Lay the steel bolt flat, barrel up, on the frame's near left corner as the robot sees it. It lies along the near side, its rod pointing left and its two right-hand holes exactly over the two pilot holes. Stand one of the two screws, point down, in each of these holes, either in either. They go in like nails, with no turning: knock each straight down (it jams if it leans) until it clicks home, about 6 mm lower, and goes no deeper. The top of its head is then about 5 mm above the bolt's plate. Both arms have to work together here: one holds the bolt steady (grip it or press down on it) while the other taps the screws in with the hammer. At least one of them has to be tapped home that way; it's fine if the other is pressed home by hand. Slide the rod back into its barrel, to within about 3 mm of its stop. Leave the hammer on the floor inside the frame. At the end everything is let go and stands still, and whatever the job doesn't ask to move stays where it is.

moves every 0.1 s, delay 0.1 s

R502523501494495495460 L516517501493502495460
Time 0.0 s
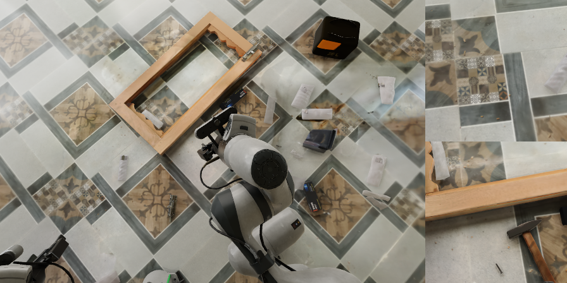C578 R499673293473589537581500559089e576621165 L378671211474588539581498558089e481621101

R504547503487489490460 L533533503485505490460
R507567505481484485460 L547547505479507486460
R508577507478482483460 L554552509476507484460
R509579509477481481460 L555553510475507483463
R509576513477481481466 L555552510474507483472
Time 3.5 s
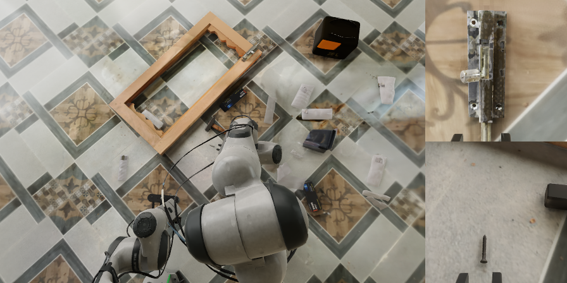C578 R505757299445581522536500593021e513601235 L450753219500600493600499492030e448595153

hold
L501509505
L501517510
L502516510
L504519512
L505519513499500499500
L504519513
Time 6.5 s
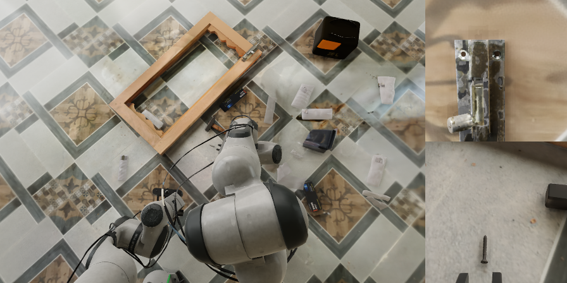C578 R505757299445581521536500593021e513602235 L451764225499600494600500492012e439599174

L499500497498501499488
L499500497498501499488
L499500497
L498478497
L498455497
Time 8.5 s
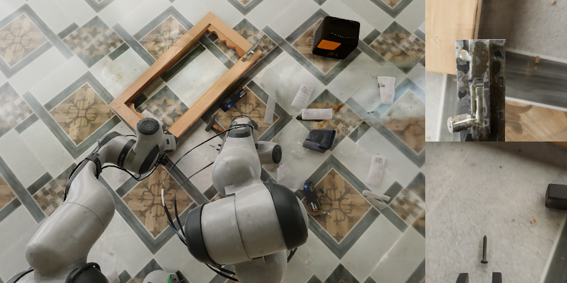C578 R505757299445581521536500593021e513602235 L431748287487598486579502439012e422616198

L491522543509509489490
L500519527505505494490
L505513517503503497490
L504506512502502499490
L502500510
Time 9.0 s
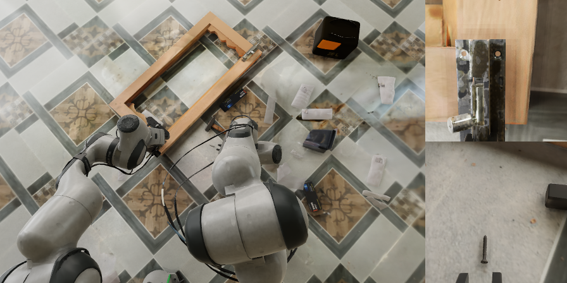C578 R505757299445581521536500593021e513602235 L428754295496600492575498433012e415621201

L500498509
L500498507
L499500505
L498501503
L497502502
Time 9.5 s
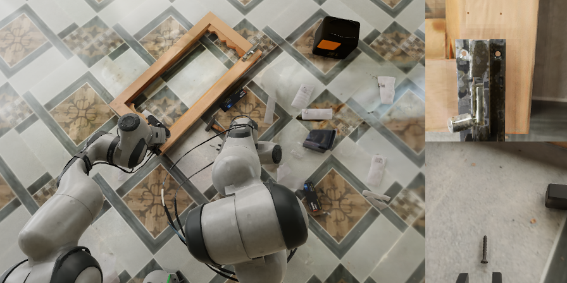C578 R505757299445581521536500593021e513602235 L429753297496600493574498433012e415622202

L496502501
L497502500
L498501500
hold
hold
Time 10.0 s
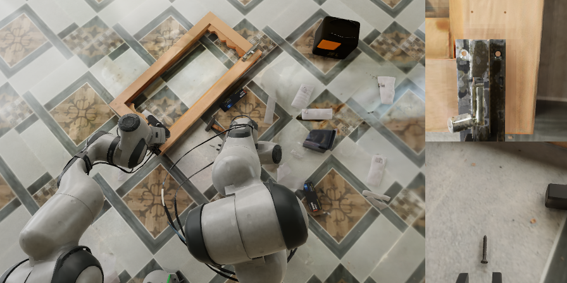C578 R505757299445581521536500593021e512602235 L428753297495600494574499433012e416622202

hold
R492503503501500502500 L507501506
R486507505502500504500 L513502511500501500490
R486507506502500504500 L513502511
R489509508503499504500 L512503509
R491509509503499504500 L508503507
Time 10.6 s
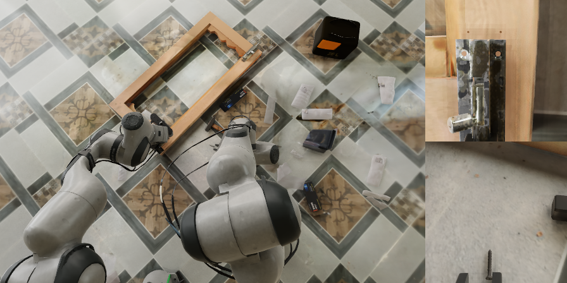C578 R501759300442579521537502593021e509604236 L432754300496600495572500431012e417623204

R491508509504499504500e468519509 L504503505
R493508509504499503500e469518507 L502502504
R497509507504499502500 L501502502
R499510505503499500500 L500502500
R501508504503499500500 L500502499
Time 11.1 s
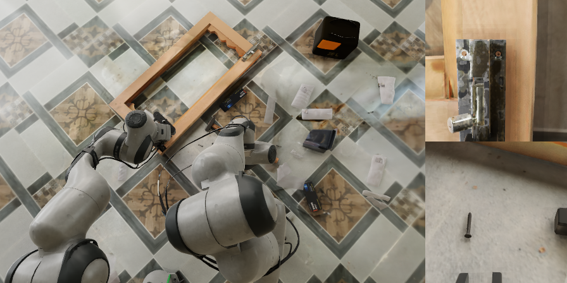C578 R497761301439576522537502593021e501608238 L434755302496600495572500430012e417625205

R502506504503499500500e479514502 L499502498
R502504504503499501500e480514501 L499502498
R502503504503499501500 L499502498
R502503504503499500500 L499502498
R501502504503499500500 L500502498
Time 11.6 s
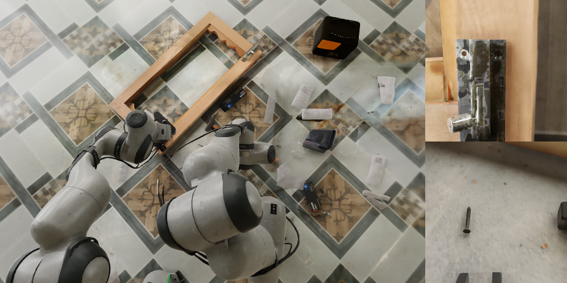C578 R498763301439576522536502593021e496612239 L434756302496600495572500430012e417626206

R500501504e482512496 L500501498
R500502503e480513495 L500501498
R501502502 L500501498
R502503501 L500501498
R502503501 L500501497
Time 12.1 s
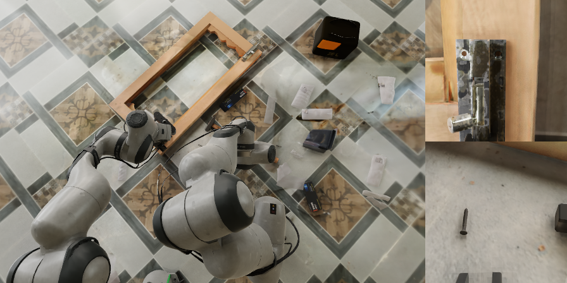C578 R497763302438575523536501593021e493614239 L434756303495600495573500431012e417626206

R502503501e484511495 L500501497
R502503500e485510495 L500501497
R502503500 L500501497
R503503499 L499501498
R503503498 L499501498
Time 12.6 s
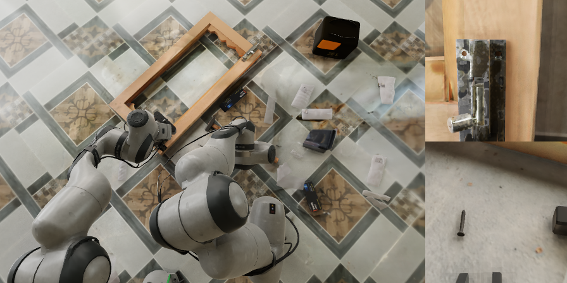C578 R497763303438575523536500593021e491615238 L434756302495600494573500432012e417626206

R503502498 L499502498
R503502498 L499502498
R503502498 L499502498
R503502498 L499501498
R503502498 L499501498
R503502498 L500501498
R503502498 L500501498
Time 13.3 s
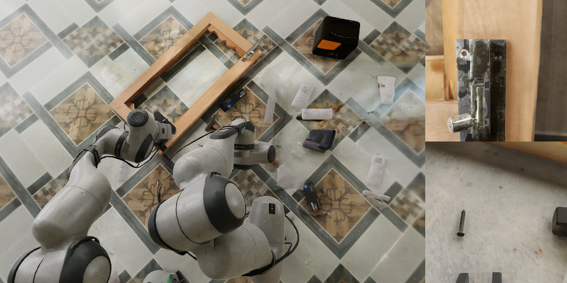C578 R497763303438575523535500594021e490616237 L434756302495600494573500432012e417626206

R503502498
R498494500500501500500 L500500499500501500519
R494485501501501501500 L500499499500501500519
R481484500 L500499499500501500518
R470486498 L501499500500501499510
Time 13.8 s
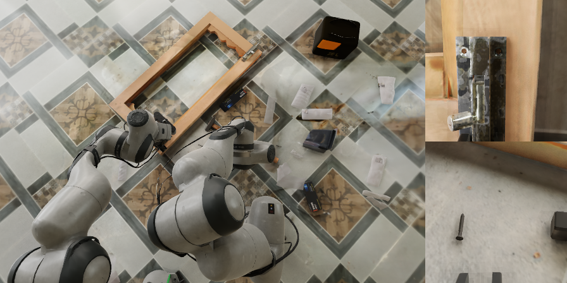C578 R495761304438575524535499594021e489615234 L433756302494600493573499432030e416626206

R463494496e502491477 L502505502508501492500
R461500496e497497482 L503510502515501486500
R474504498 L503515502522500480500
R487506500 L503520497524500476500
R500500500500500500500 L500500500500500500500
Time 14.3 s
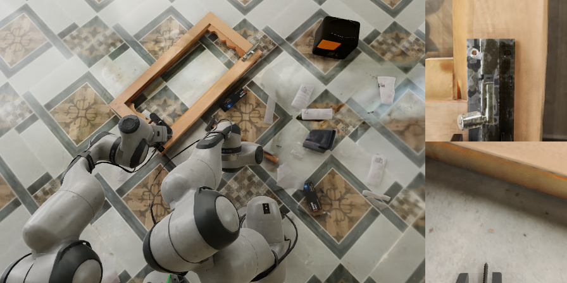C578 R483762301437574523534500594021e487615229 L431756303501600501573500432031e414625204

R500500500 L500500500
L500499500
R499498500
R499498500
R499498500e502498500
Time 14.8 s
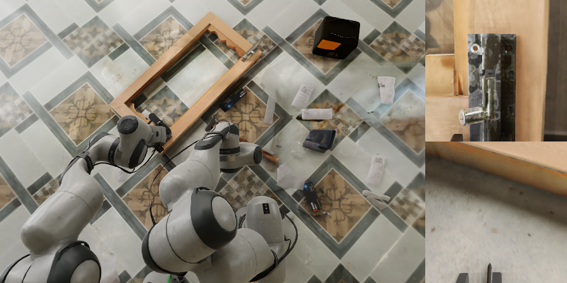C578 R483762301437574523534500594021e486616228 L432756303502600501573500431031e413625204

R499498500e502498500
R499498500
R499498500
R499498500
R499498500
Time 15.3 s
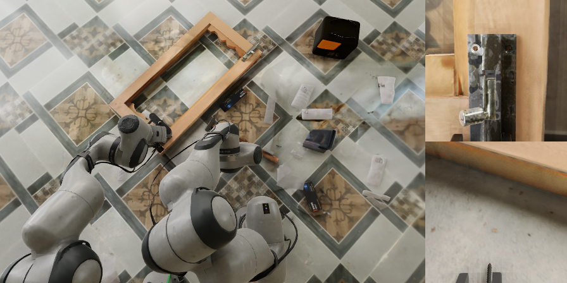C578 R483762301437574523534500594021e486616228 L432756303501600500572500431031e413625204

R499498500
R499498503500501501500 L502496500
R499498506500502501500 L504493498
R499499505 L505492498507499493500
R499500505 L506491498513499487500
R499501504 L506490497519499483500
R499502503e492507498 L504490493521500480500
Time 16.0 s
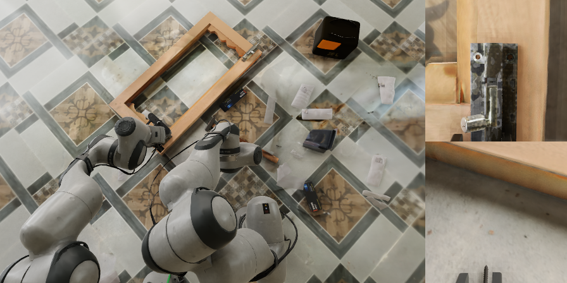C578 R483762302437574524535499594021e486616228 L433756305509599509573499432031e410625201

R499502503e490508498 L504490491522500480500
R500503502 L505489492522500480500
R500504502 L507489495523500480500
R500504502 L509489499523500479500
R500504501 L509491501518500484500
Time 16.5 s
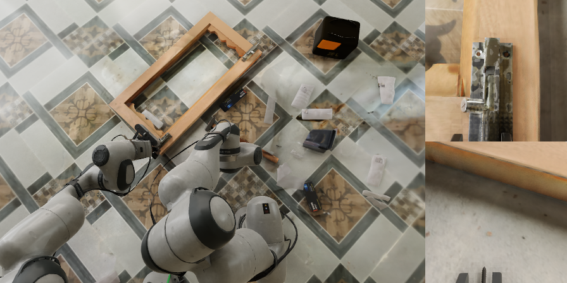C578 R483762303437573525536499593021e485617228 L432755302531589532573499432031e396626193

R500505501 L509494503512500489500
R500504501e488511496 L509494503507500494500
R500504501e489509496 L509495503505501497500
R500503501 L508495502504501498500
R500502501 L507495502503501499500
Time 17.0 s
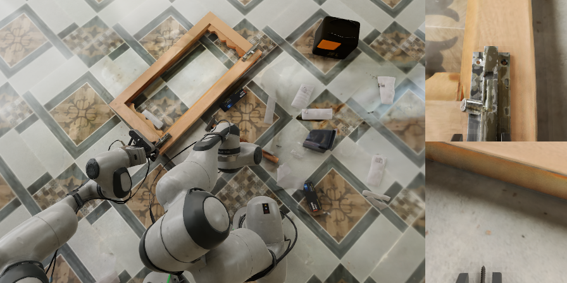C578 R483763303437574524536500593021e483618228 L432755302538584539574499432031e387632189

L507495501503500499500
L506495501503500499500
L505495501
L503495501
L501495501
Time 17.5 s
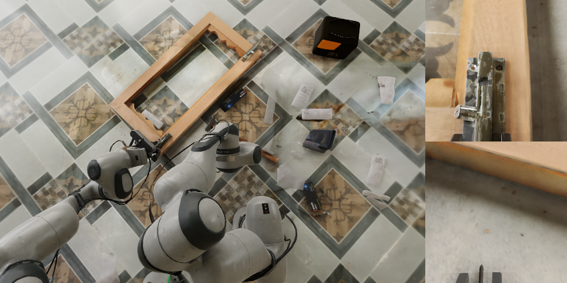C578 R483763303437574524536500593021e482620227 L434755303539583541573499432031e387632190

L499495501
L498495501
L497496501
L497497500
L497498500
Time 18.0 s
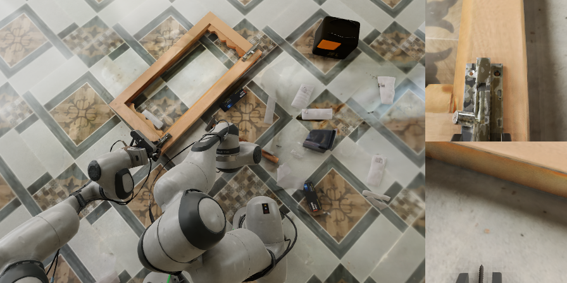C578 R483763303437574524536500593021e482620227 L434754303539582542573500432031e387632189

L498499499
hold
hold
hold
R500500499500500500479 L500499499500501500470
R500500499500500500479 L500499499499501500470
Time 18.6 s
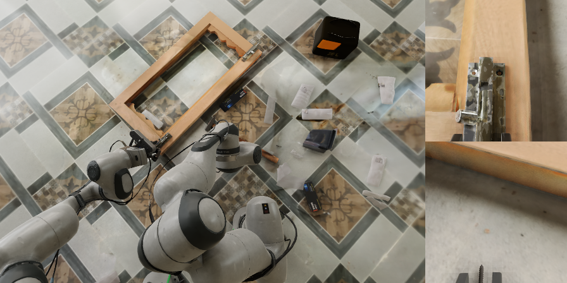C578 R483763303437574524536500593018e482620227 L434754303539582542573500432027e386632189

R500500499500500500482 L499499499499501500473
R500500499500500500492 L499500498499500500483
R500500499500500500494 L499501498499500500489
R500500499500500500494 L500501498499500500489
R500500499500500500494 L500501499499501501489
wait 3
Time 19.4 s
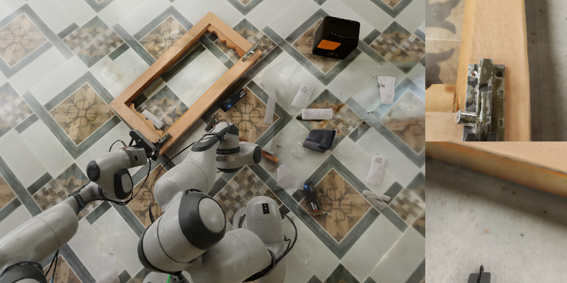C578 R483763303437574524536500593005e482620227 L434754303539582542573500432012e386632189

hold
hold
hold
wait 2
R498478500 L500502501
R497457501 L500503501
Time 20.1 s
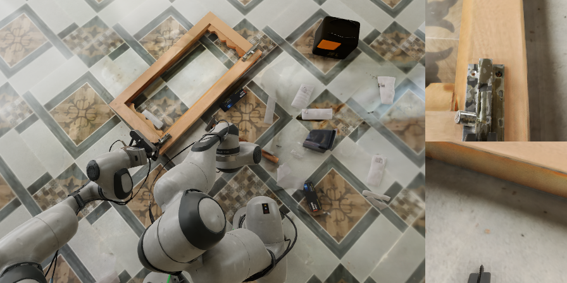C578 R483762303437574524536500593005e484617225 L434754303539582541573500432012e386632189

R490453504488504495494 L500503501
R482459504477509491494e549459478 L500503501
R474469507469512488494e537471491 L500503501
R470473516467513486494 L500503501
R469475523467514484494 L500503501
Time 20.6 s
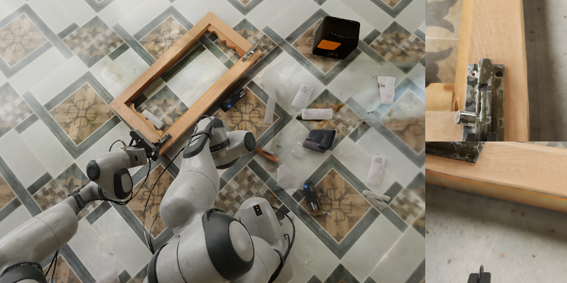C578 R476750302445584507544521587005e492609219 L434754303539582541573500431012e387632189

R472476527467514482494 L500503501
R473480527466514481494 L500502501
R476486526465514481494e469530537 L500502501
R480493525466514477494e463539542 L500502501
R482499524467514473494 L500502501
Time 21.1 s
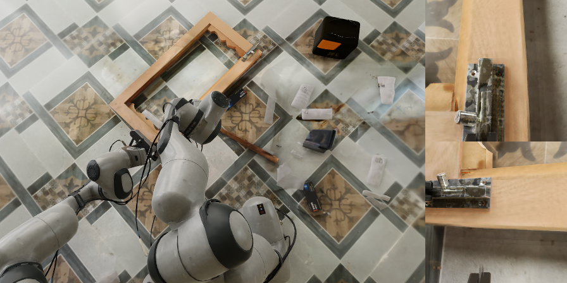C578 R461740309459588475564548560005e489614227 L434754303539582541573500431012e387632189

R481504523470514468494 L500502501
R480510522473514463494 L500502500
R480516521475513459494 L500502500
R480521520476513457494e468574555 L500502500
R482524520476513457494e478581566 L500502500
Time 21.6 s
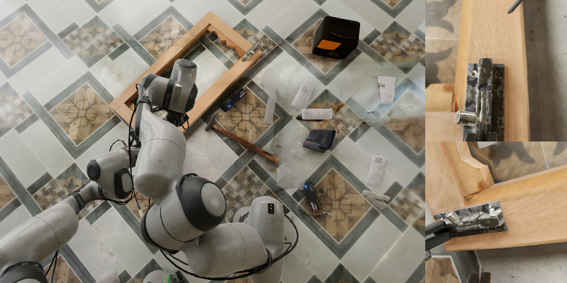C578 R449737314479586453586539533005e481628241 L434754303539583541573500431012e387632189

R484525520475513457494 L500502500
R489526519477511460494 L500502500
R493528517479509463494 L500502500
R500534509486505471494 L500502500
R503538501492500480494 L500502500
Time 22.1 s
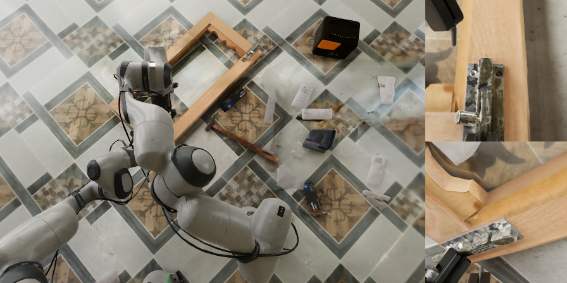C578 R440742319498575433599512510005e478648259 L434754303539583541573500431012e387632189

R504530495496498485494 L500502500
R505521492497498488494 L500502500
R507514493497499490494 L500502500
R510511494497500491494 L500502500
R511511494497500491494 L499502500
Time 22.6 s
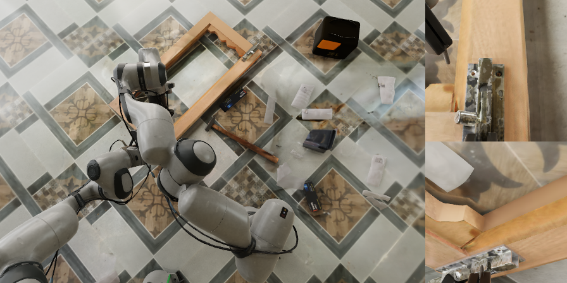C578 R438747319503574433599507512005e479657264 L434754303539583541573500431012e387632189

R512511494497500491494 L500502500
R512511496497499493494 L500502500
R509509498498499495494 L500502500
R506506500499499497494 L500502500
R502501501 L500502500
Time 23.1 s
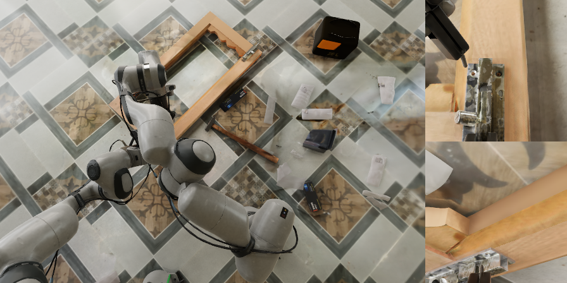C578 R442750318509572431599500512005e479660265 L434754303539583541573500431012e387632189

R500498501 L500502500
R498496500 L500502500
R498497499 L500502500
R499498499 L500502500
R499499498 L500502500
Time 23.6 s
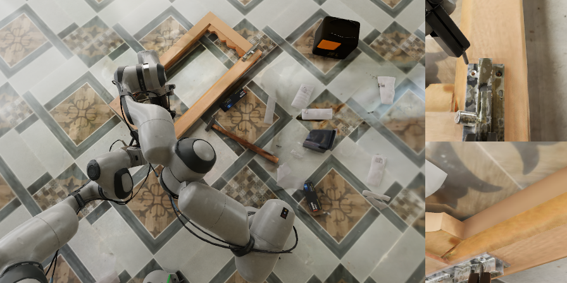C578 R441750318509572431599499513005e479661266 L434754303539583541573500431012e387632189

R499499498 L500502500
R500498499 L500502500
R500498499 L500502500
L500502500
L500502500
L500502500
L500502500
L500502500
L500502500
L500502500
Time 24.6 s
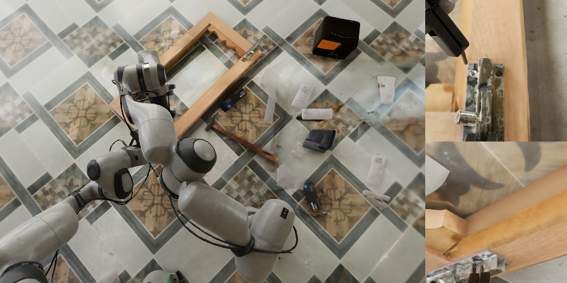C578 R441750318509572431599500512005e479660266 L434754303539583541573500431012e387632189

L500502500
L500502500
L500502500
L500502500
R499503498 L500502500
R499505495 L500502500
R500506495 L500502500
R500507497 L500502500
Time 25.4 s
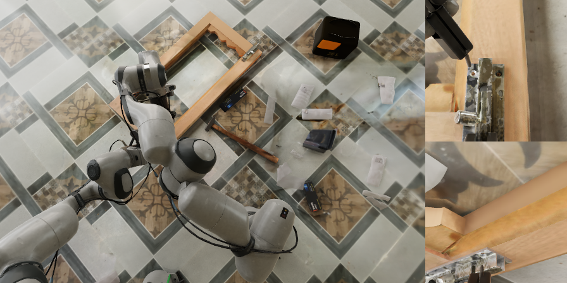C578 R442750317509571430599499512005e479660265 L434754303539583541573500431012e387632189

R500507500 L500502500
R500506503 L500502500
R500505504 L500502500
R499505505 L500502500
R499505505 L500502500
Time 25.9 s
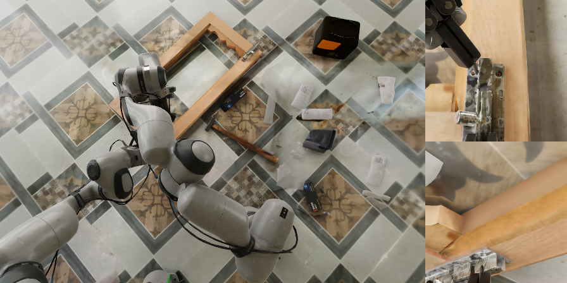C578 R442751316509570430599499512005e478660265 L434754303539583541573500431012e387632189

R499505505 L500502500
R499504504 L500502500
R499503502 L500502500
L500502500
L500502500
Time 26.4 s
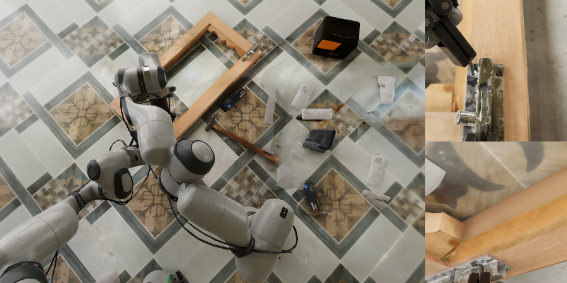C578 R441752317509572431599500512005e478660265 L434754303539583541573500431012e387632189

R500503500 L500502500
R501505500 L500502500
R501507500 L500502500
R501508500 L500502500
R501507500 L500502500
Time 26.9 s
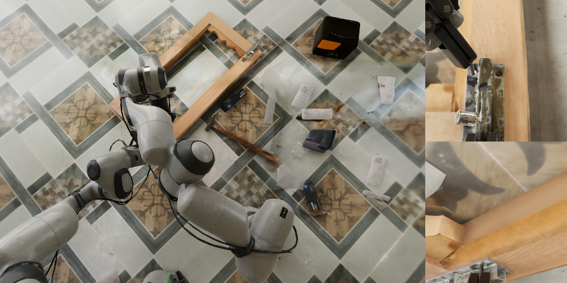C578 R442753316508572431599500512005e478660264 L434754303539583541573500431012e387632189

R500505501 L500502500
R500504501 L500502500
R500504501 L500502500
R500504501 L500502500
R500504501 L500502500
R500503501 L500502500
L500502500
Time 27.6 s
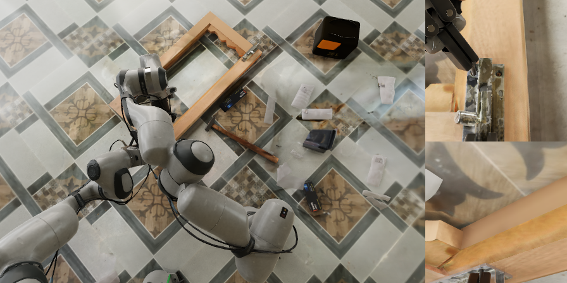C578 R442754316508572431599500512005e478661264 L434754303539583541573500431012e387632189

L500502500
L500502500
L500502500
L500502500
L500502500
L500502500
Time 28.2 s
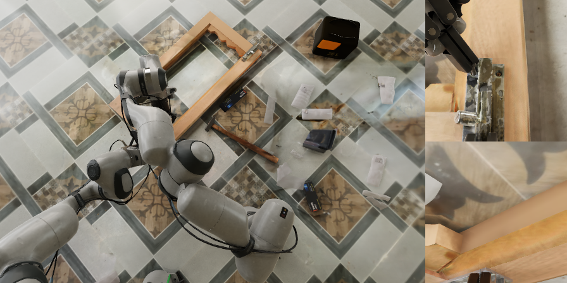C578 R442754316509572431599500512005e478661264 L434754303539583541573500431012e387632189

R500498501 L500502500
R500498501 L500502500
R500497500500501500514 L500502500
R500496500500501500507 L500502500
R500496499500501500506 L500502500
R502497498 L499502500
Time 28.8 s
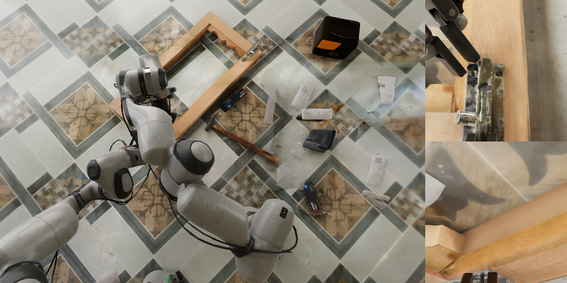C578 R442754317508572431599500512012e477661264 L434754303539583541572500431012e387632189

R502488496501503499514 L499502500
R502478495503507498514 L499502500
R502478492510517496511 L499502500
R500480488515526495500 L499502500
R500485484520533494500 L499502500
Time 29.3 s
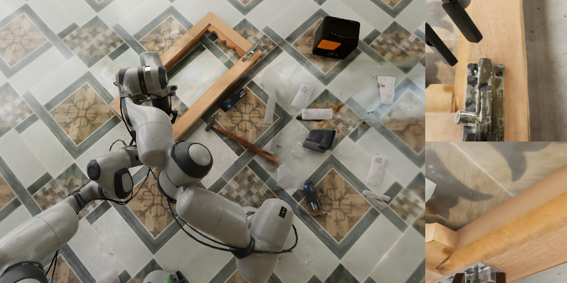C578 R442751320505578437600495503026e475656258 L434754303539583541572500431012e387632189

R501489478521537494500 L499502500
R505493473522539494500e494430419 L499502500
R508496471521539495500e500435419 L499502500
R510498469521539495500 L499502500
R512498469520539496500 L499502500
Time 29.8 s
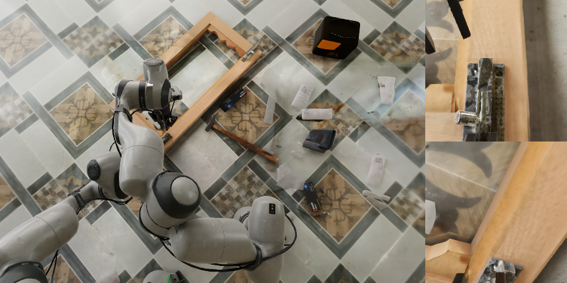C578 R441747320491595469589494454025e470640233 L434754303539583541572500431012e387632189

R513505472517532496500 L499502500
R513511474513526497500 L499502500
R513512479507517499500e509480471 L499502500
R513509485503511500500e510483487 L499502500
R511503490500507501500 L499502500
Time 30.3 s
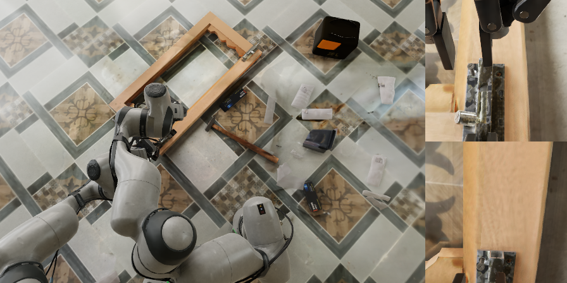C578 R442750315490598486576498435025e469634217 L434754303539583541572500431012e387632189

R507500492499505502500 L499502500
R504499491499503503500 L499502500
R503499491499503503500 L499502500
R501499490499502503500 L499502500
R499498491 L499502500
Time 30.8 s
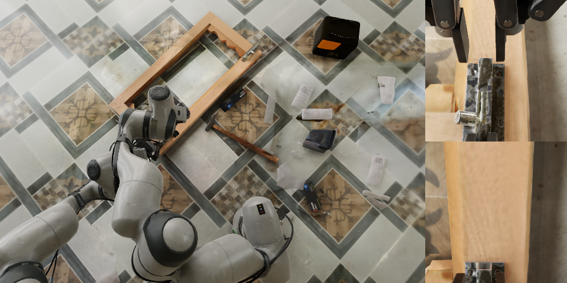C578 R445750314488598486573499432025e471632217 L434754303539583541572500431012e387632189

R497497493 L499502500
R498498496 L499502500
R499499498 L499502500
L499502500
R503501501 L499502500
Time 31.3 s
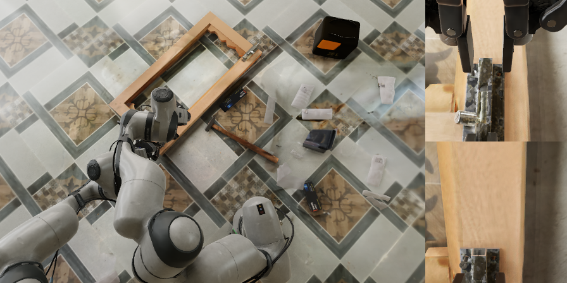C578 R443749312485598486573501431025e472629217 L434754303539583541572500431012e387632189

R503502502 L499502500
R503501502 L499502500
R503501502 L499502500
R502501502 L499502500
R501501503 L499502500
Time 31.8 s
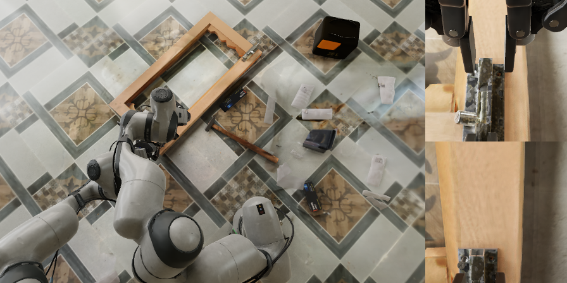C578 R444750312486598486573500432025e472629217 L434754303539583541572500431012e387632189

R501501503 L499502500
R501501503 L499502500
R501501502 L499502500
R500500502 L499502500
R500500502 L499502500
R499499502 L499502500
R498499502 L499502500
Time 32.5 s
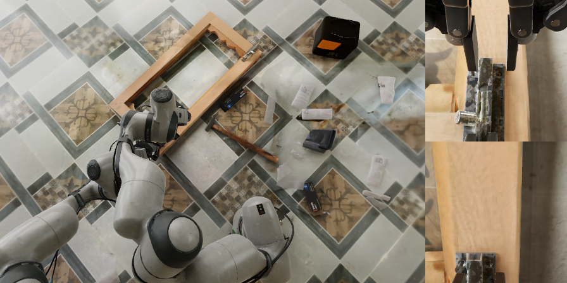C578 R445750313487598486573500432025e472630217 L434754303539583541572500431012e387632189

R498499502 L499502500
R499499501 L499502500
L499502500
L499502500
L499502500
L499502500
L499502500
R499503500 L499502500
R498506501 L499502500
R498509501 L499502500
R497511501 L499502500
R496512500 L499502500
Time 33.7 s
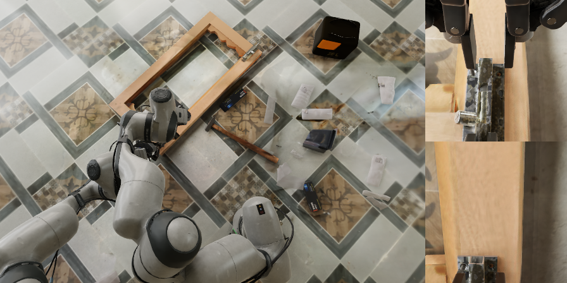C578 R445751313488598486573499432025e471631216 L434754303539583541572500431012e387632189

R496511501 L499502500
R496511499 L499502500
R495511498 L499502500
R497513496 L499502500
R499514495 L499502500
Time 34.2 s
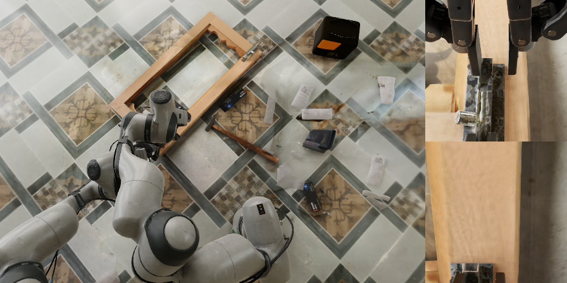C578 R445753312489598486573498432025e471632217 L434754303539583541572500431012e387632189

R501517494 L499502500
R504520491 L499502500
R506521490 L499502500
R508521488 L499502500
R508521488 L499502500
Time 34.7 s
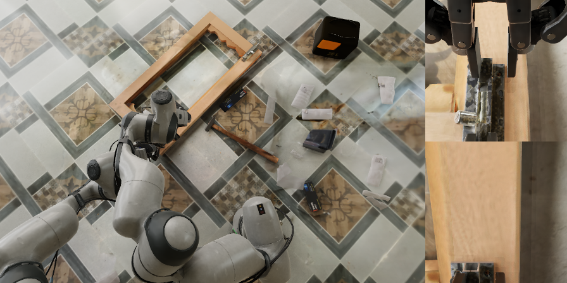C578 R445754312488598486572499431025e471632217 L434754303539583541572500431012e387632189

R508521488 L499502500
R508521488 L499502500
R508521488 L499502500
R508521488 L499502500
R508521488 L499502500
R508521488 L499502500
R508521488 L499502500
R504509494 L499502500
R500497500 L499502500
R498497502 L499502500
R496497504 L499502500
R496497503 L499502500
R498498503 L499502500
